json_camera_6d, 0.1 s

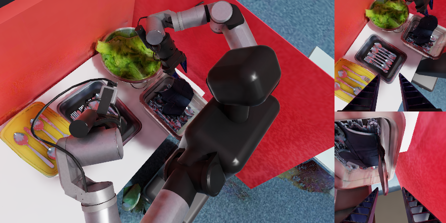R 71 -175 1142, 38 52 76, 64 -75 19, 49. L -182 14 748, -8 -26 96, 96 24 14, 39. Camera 1176, 22 -36 -91
{"right": {"position": [0.071, -0.175, 1.142], "rotation": [-0.669, -0.415, 0.616, 0.638, -0.747, 0.189], "gripper": 0.049}, "left": {"position": [-0.182, 0.014, 0.748], "rotation": [0.266, -0.935, -0.233, 0.961, 0.238, 0.140], "gripper": 0.039}}

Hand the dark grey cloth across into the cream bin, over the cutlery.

{"right": {"position": [0.051, -0.192, 1.113], "rotation": [-0.696, -0.431, 0.574, 0.647, -0.724, 0.241], "gripper": 0.050}, "left": {"position": [-0.182, 0.014, 0.748], "rotation": [0.266, -0.936, -0.232, 0.961, 0.238, 0.140], "gripper": 0.040}}
